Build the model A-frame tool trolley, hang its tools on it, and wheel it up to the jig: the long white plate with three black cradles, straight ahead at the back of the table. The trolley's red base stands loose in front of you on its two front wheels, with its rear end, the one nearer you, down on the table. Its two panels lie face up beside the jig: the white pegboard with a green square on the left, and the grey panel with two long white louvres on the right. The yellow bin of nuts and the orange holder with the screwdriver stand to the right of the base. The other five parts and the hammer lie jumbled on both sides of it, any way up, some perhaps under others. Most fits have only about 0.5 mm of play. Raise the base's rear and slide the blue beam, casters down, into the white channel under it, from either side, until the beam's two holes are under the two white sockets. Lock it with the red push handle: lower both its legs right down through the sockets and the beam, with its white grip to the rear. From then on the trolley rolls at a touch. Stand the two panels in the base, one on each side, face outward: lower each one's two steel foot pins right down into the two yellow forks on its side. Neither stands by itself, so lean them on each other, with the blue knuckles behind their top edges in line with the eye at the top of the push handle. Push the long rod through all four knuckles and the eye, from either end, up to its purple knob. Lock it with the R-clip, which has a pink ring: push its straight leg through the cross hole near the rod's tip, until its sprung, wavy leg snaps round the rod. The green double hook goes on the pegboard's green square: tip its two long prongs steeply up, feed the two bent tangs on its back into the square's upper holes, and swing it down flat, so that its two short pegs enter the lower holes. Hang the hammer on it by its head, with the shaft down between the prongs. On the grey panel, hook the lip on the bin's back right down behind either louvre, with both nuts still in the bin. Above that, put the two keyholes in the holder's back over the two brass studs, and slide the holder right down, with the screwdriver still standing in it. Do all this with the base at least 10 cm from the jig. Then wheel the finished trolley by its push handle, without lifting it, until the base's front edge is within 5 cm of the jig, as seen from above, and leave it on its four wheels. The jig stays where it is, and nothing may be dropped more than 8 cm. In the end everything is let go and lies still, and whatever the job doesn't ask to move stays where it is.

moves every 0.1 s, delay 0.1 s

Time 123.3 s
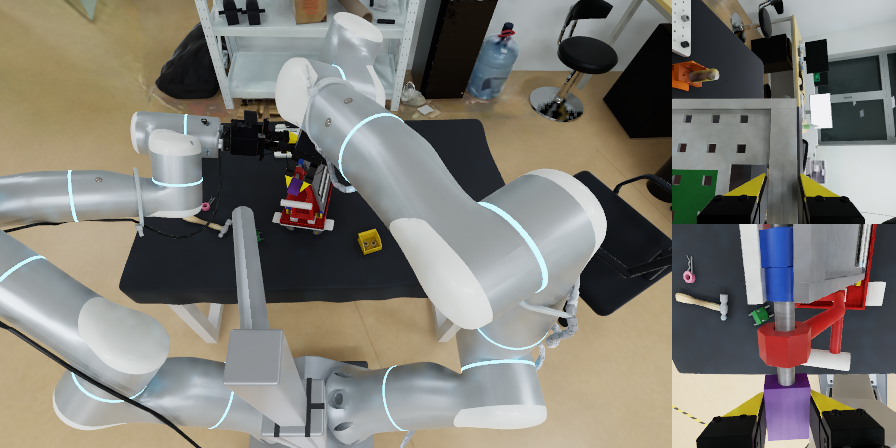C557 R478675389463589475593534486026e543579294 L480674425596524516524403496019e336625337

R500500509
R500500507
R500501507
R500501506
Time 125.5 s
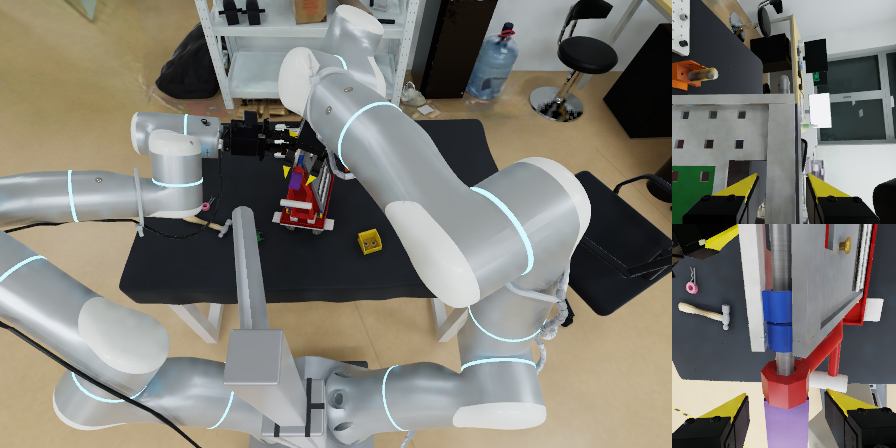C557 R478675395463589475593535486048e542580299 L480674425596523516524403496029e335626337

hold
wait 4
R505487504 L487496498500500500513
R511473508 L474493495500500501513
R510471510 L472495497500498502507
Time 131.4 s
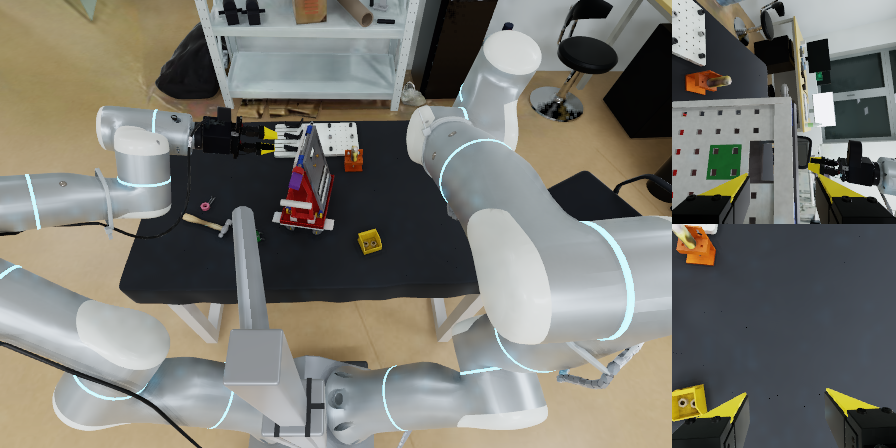C557 R573682408497598517598500518048e556573283 L465670422595526516528404492041e333614321

L491503502517504508500e497501496
L489504503520505509500e497501495
L487506503522506511500e496501495
L485508503525507513500e495501494
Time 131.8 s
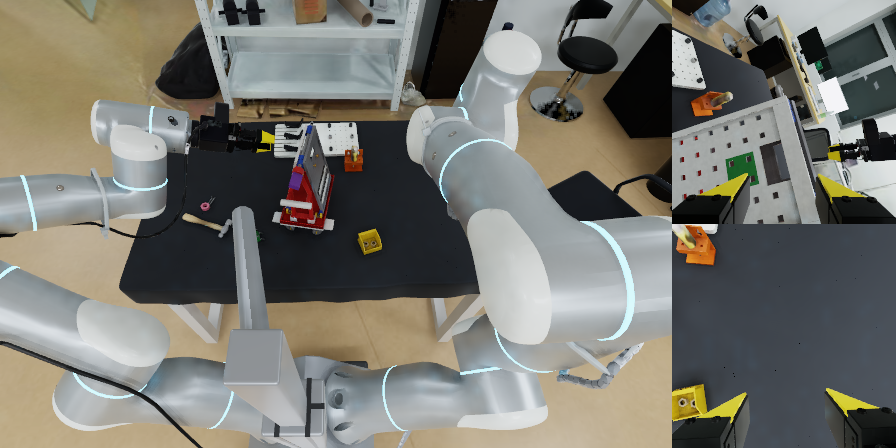C557 R573682408497599517598500518048e556573283 L462672422593533516537414464041e332614320

L482509503528509514500e495501493
L481511503529510516500e495501492
L479513503531511517500e495501492
L478515502532513519500e495501491
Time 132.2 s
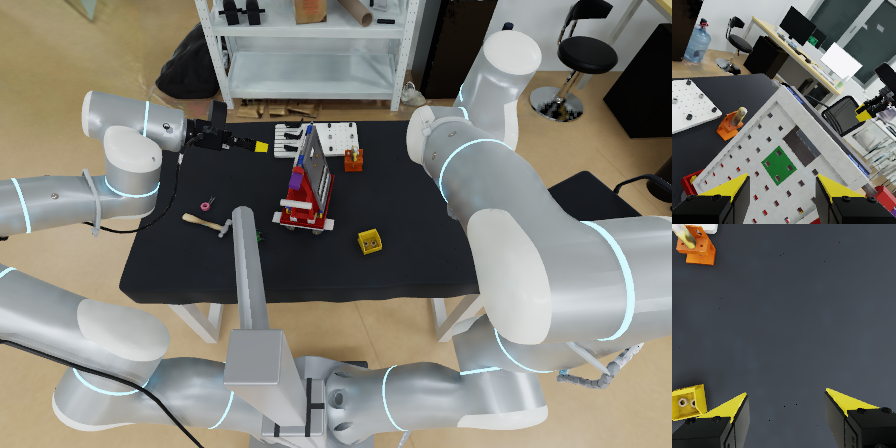C557 R573682408497599517598500518048e556573283 L456676422587545519543448426041e330614317

L476518501532514521500e495501491
L474519502532516522500e495501491
L473521501532517523500e496500490
L471523501532519524500e496500490
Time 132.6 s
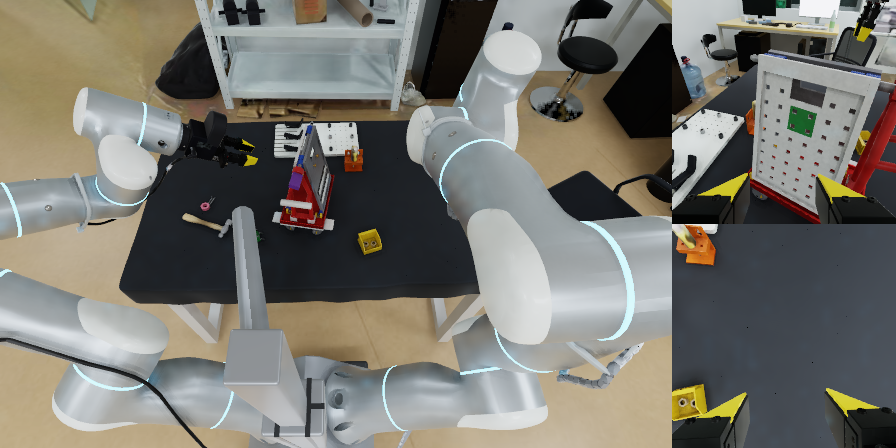C557 R573682408497599517598500518048e556573283 L448683421576559526529504404041e328614314

L471525499530521525500e496500490
L469526500529521526500e497499491
L468527499528522527500e497499491
L467528498526523528500e497499491
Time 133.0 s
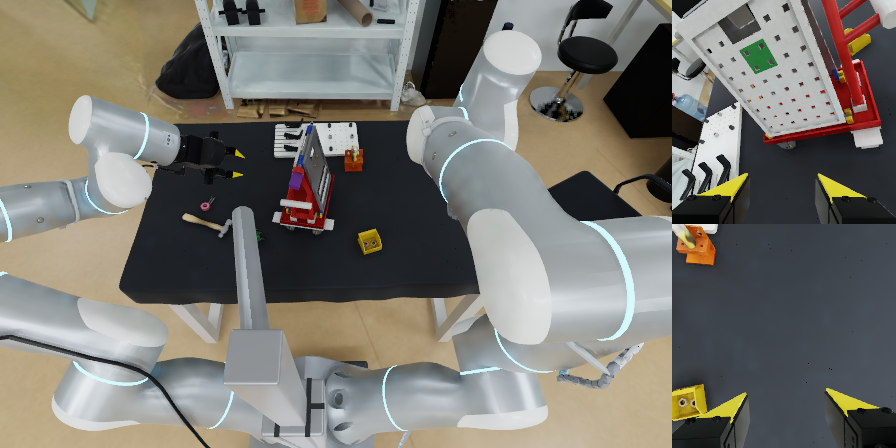C557 R573682408497599517598500518048e556573283 L437694420561572533485552416041e327614310

L466528498524524528500e498499491
L466528498522524527500e498498492
L466528497520523527500e499498492
L466528496518523527500e499498492
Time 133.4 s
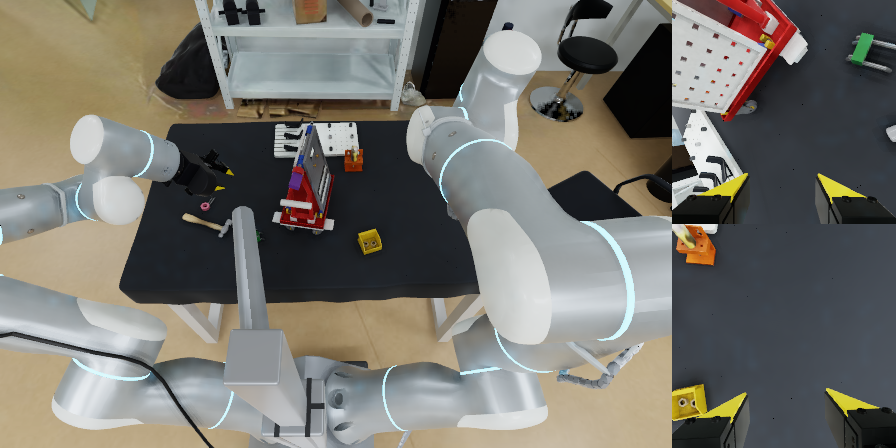C557 R573682408497599517598500518048e556573283 L425705419544580541435560454041e326614307

L466526496516523526500e499498493
L467524496514521525500e499498493
L469523495511520524500e499498494
L471520496510519522500e499498495
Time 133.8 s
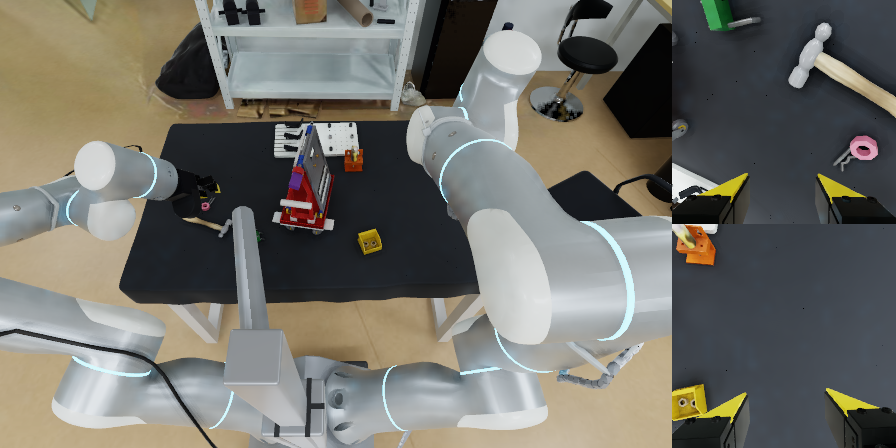C557 R573682408497599517598500518048e556573283 L412716416528583548406535494041e326613304

L473517497508517519500e500498495
L476515496506515517500e500498496
L480513497505512515500e500499497
L484510497504510512500e500499498
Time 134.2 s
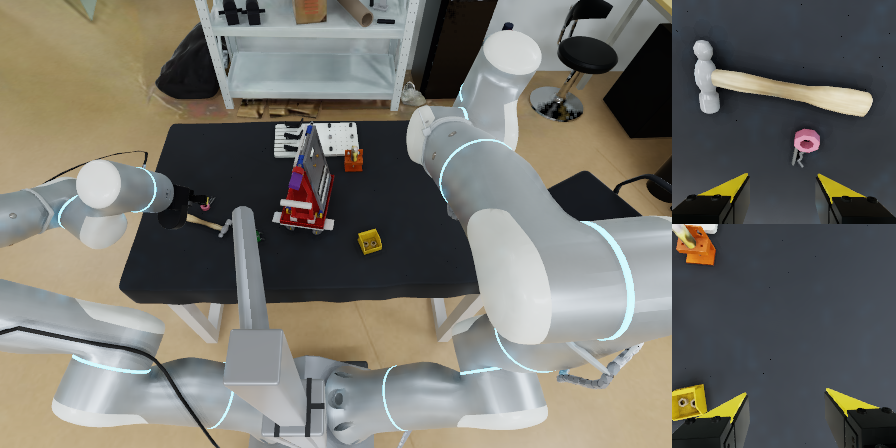C557 R573682408497599517598500518048e556573283 L402724415518583552403507522041e325612303

L489506499503507508500e500499498
L493503500502504504500e500500499
L497501500e500500499
L498501499
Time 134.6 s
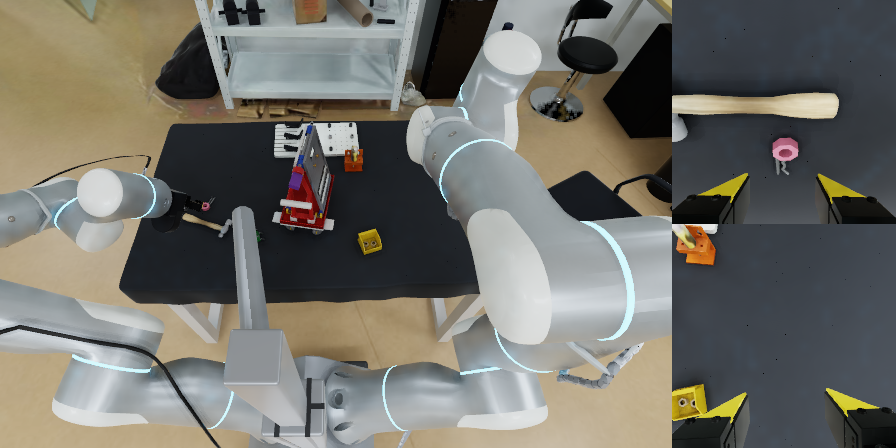C557 R573682408497599517598500518048e556573283 L398726414514583554405496531041e325612302

hold
hold
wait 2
L502513506500500498500
L503523512501499497500
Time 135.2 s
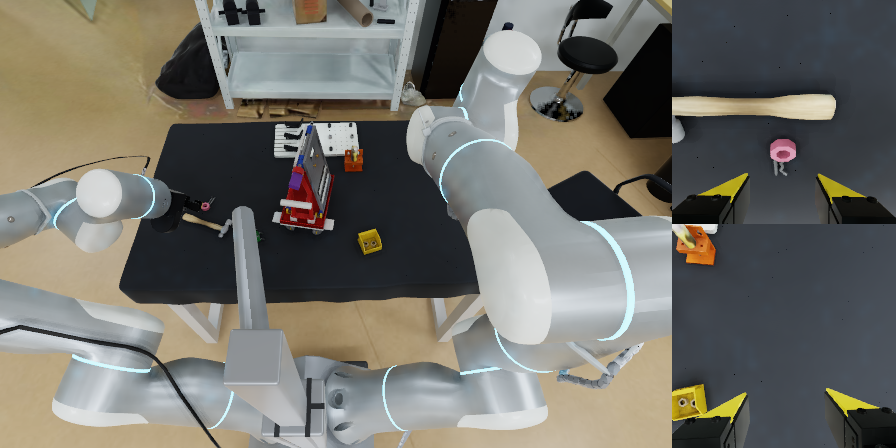C557 R573682408497599517598500518048e556573283 L398727414514583554405496531041e325613303

L505523513501499496500
L506517512500500496500
L506514511
L505512510
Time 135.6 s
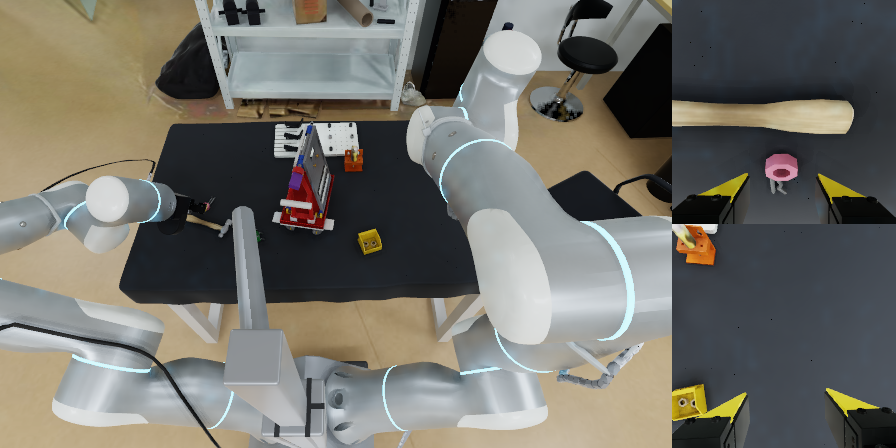C557 R573682408497599517598500518048e556573283 L398735418516582555405499530041e319624307

L504506506
L504504505
L503506505
L503506505
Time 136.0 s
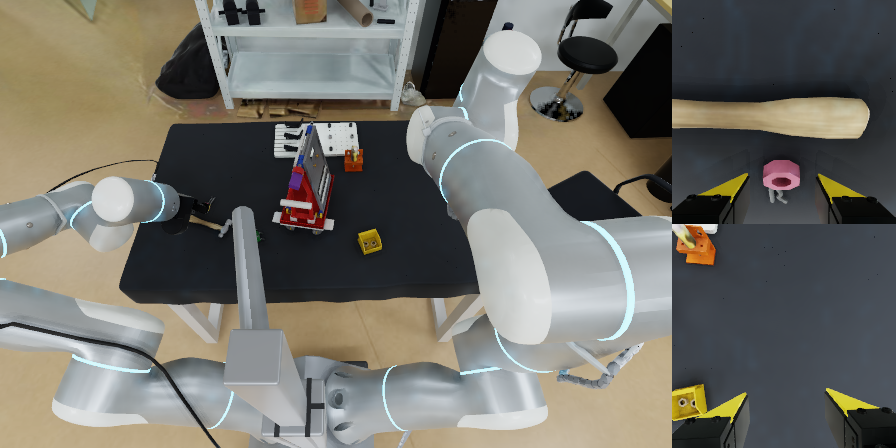C557 R573682408497599517598500518048e556573283 L399738421517582555405499530041e317630309

L503505505
L502503504
L502503504
L502504504
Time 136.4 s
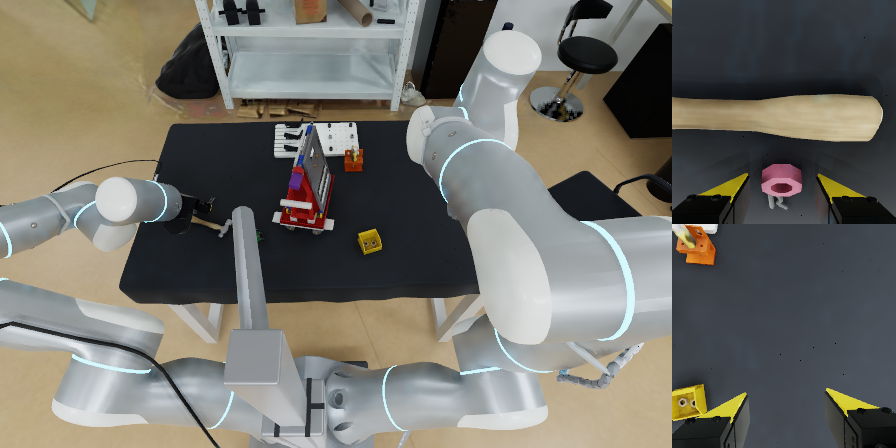C557 R573682408497599517598500518048e556573283 L400740422517582555405499530041e316633310

L503504503
L503502502
L502501501
hold
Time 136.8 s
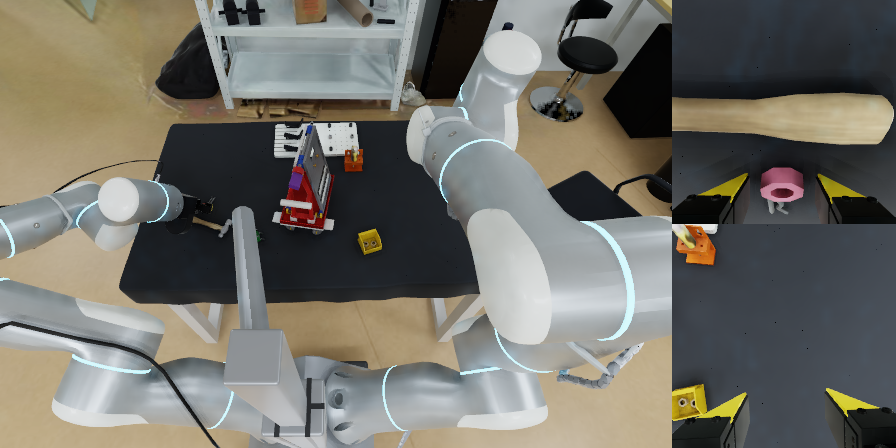C557 R573682408497599517598500518048e556573283 L400741423517582555405499530041e316634311

hold
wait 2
L500500501500500500460
L500500500500500500460
L500500500501500500474
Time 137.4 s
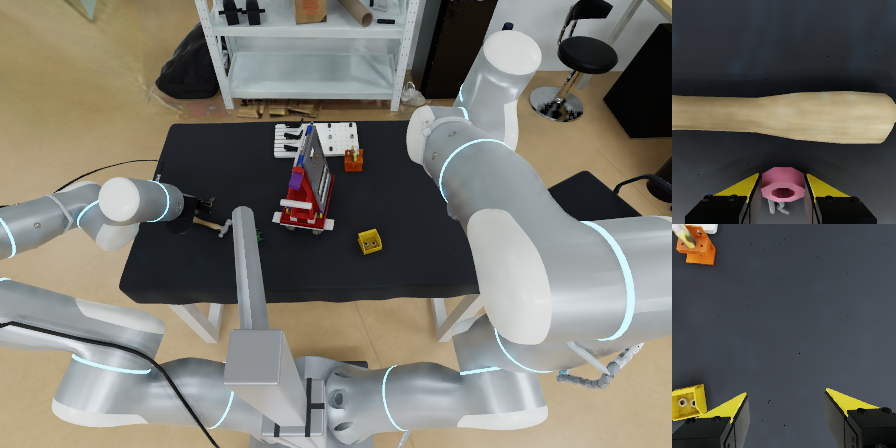C557 R573682408497599517598500518048e556573283 L400741423517582555405500530026e316635311

L500500500500500500476
L500500500500500500476
L500500500500500500476
L500485500
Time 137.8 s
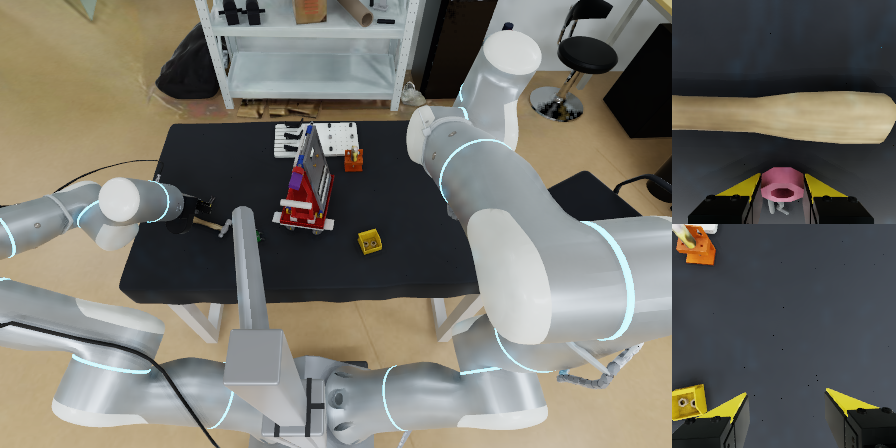C557 R573682408497599517598500518048e556573283 L400741423517582555405499530025e316634311

L500470500
L499461500
L500459500
L500475499
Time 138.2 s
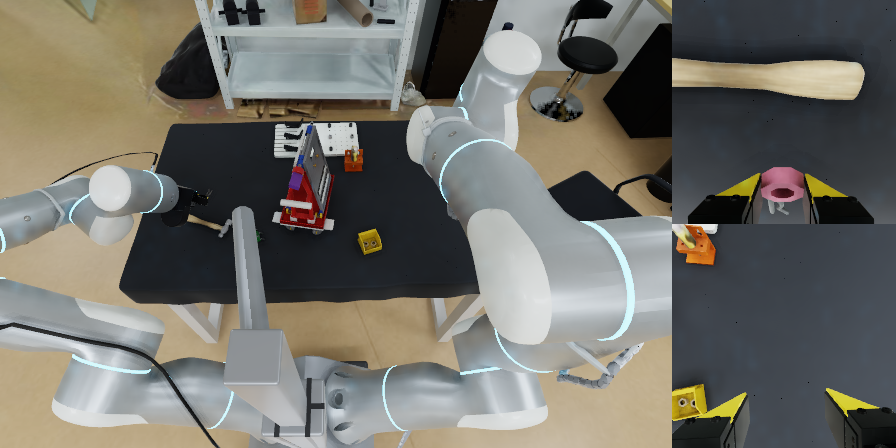C557 R573682408497599517598500518048e556573283 L400730423518582554404501529025e318627308

L499491499
L500499498
hold
hold
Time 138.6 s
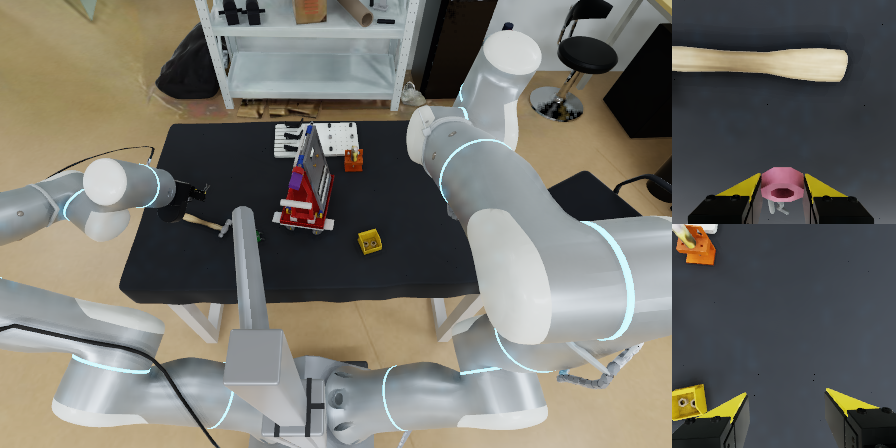C557 R573682408497599517598500518048e556573283 L400726423517582555405500530025e321621306

L499490501500494494490
L498480503500488489490
L495477504499486488490
L495477503499487488490
L495478503500487488490
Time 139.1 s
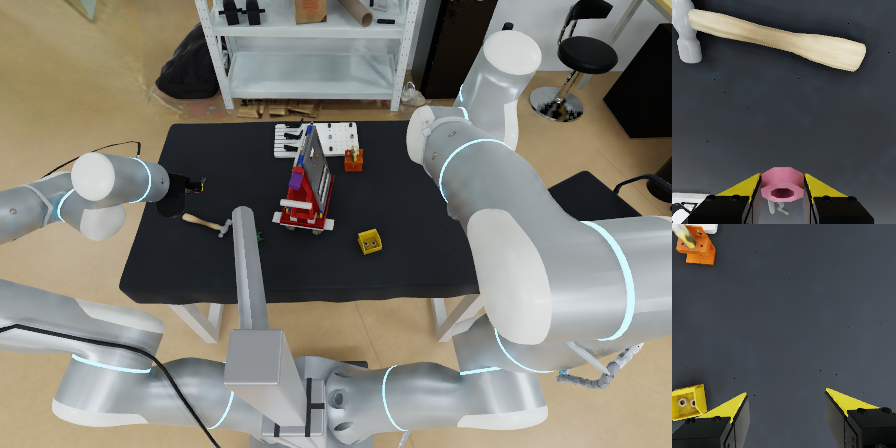C557 R573682408497599517598500518048e556573283 L400718425521579557402516514025e323617304

L494479502499486488490
L495479502499486488490
L495479502499486489490
L495479501499486489490
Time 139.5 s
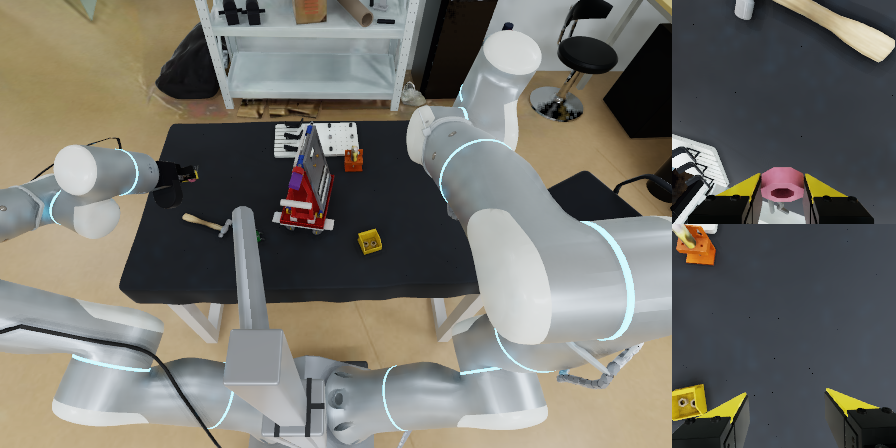C557 R573682408497599517598500518048e556573283 L398708427524575561407535493025e326610301

L495479502499486488490
L496480501499487488490
L497481501499487488490
L500481501499486488490
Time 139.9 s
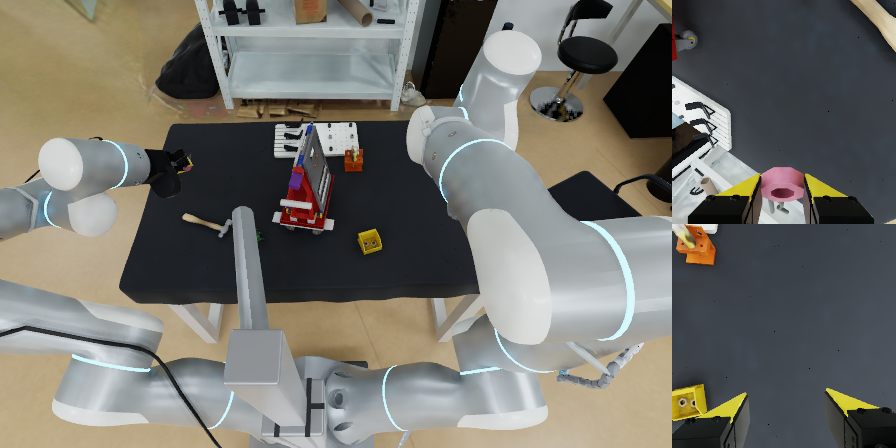C557 R573682408497599517598500518048e556573283 L397699429525571565418552474025e331604299

L502480502499486488490
L505478503499487488490
L506479503499487488490
L509479503500487489490
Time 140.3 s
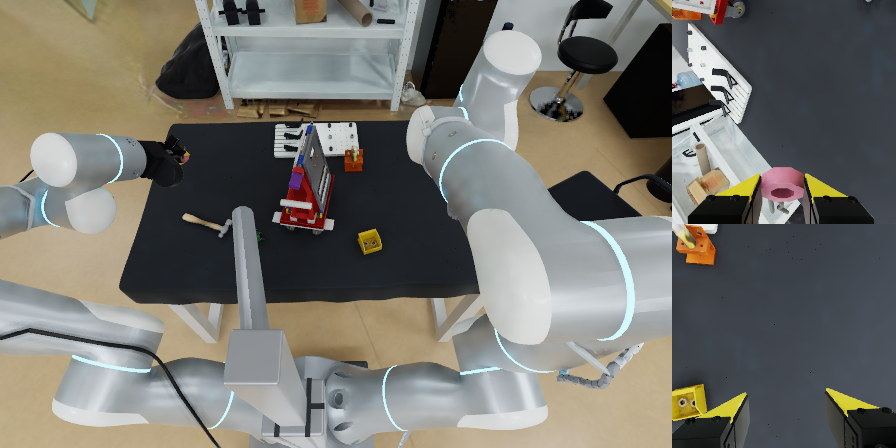C557 R573682408497599517598500518048e556573283 L397691430524569569438565457025e335599297

L511477504500487489490
L512476506501488489490
L512477507501487489490
L515478507501487489490
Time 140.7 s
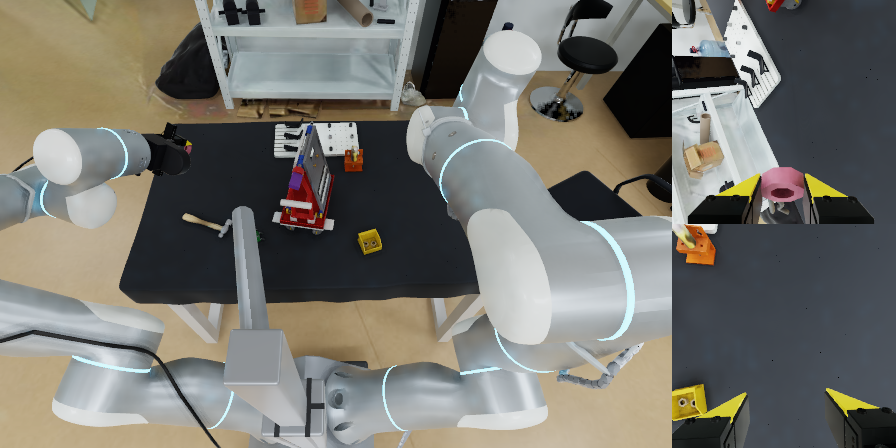C557 R573682408497599517598500518048e556573283 L402684431522565572462574445025e339595296

L518477508501488489490
L521478508501488489490
L524479507501488489490
L529479507501488490490
